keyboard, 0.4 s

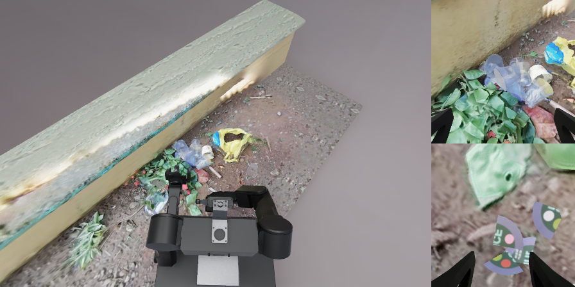R -17 1537 463, -25 97 0, 1 1 100, 53. L -193 1271 609, 1 38 92, 100 4 -3, 99. Camera 1596, 2 85 53, 100 -2 0

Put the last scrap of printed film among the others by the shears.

esc
